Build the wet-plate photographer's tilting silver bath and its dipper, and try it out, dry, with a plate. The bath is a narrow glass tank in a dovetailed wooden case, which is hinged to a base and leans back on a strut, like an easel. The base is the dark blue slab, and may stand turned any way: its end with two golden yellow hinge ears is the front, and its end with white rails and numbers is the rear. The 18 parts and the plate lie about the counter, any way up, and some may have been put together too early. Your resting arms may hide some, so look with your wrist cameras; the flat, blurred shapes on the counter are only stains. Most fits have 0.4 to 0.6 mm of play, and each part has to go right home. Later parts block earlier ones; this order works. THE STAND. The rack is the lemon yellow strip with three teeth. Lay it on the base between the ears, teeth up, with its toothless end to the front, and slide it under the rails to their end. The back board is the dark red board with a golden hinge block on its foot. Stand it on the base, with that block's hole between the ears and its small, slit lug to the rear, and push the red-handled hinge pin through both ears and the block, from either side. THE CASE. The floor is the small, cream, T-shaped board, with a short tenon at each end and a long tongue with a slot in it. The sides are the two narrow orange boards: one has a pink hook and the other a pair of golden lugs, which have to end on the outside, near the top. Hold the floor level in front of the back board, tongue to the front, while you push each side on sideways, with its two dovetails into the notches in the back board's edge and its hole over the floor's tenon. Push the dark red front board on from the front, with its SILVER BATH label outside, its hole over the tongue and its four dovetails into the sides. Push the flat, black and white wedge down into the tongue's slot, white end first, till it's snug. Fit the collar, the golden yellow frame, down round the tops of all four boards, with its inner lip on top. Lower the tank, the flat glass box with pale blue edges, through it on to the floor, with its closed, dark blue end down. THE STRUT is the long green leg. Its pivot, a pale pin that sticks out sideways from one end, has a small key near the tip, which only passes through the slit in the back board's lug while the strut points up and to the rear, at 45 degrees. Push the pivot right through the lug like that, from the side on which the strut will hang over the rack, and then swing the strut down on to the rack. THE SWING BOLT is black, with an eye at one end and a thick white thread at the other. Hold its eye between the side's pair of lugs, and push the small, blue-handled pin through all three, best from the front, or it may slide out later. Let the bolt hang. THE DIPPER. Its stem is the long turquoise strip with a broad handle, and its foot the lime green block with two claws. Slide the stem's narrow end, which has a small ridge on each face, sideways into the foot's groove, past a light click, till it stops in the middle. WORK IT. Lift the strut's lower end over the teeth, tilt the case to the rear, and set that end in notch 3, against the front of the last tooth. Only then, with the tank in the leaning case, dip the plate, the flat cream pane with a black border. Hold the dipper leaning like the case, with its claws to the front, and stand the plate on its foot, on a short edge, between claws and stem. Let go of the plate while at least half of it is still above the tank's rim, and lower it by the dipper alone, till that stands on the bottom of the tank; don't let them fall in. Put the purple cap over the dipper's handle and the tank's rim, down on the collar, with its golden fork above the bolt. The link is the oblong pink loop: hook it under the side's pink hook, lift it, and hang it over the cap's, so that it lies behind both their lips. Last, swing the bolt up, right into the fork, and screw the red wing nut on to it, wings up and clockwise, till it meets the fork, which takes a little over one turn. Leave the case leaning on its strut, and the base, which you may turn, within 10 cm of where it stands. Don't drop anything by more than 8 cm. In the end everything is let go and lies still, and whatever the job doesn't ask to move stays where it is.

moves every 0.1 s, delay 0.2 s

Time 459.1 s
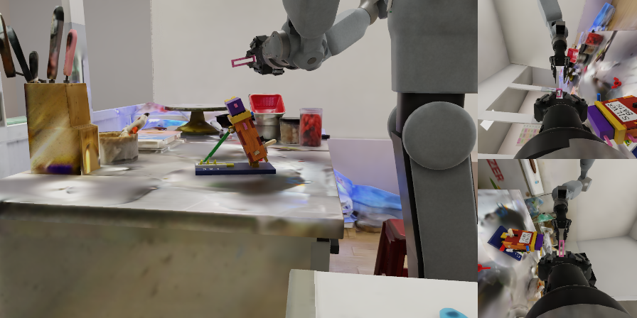C510 R505489564437509423482402503029e623435655 L501489555468508594518598498019e525429409

R502498502
R500498501
R500498500
R500498500
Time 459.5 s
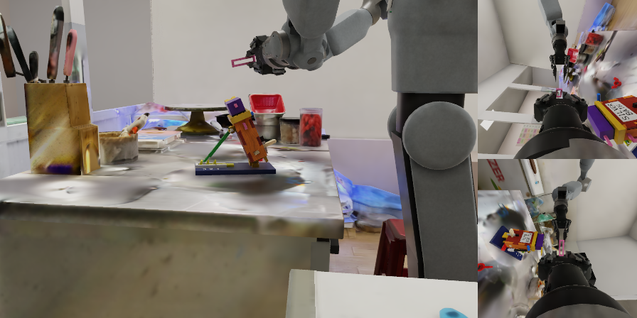C510 R506489564437509423482402503029e625435654 L501489555468508594518598498019e526429408

R500498500
R500498500
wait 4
L500491497500501493490
L500483493500502485490
L499476491501502483490
L500480489501503483490
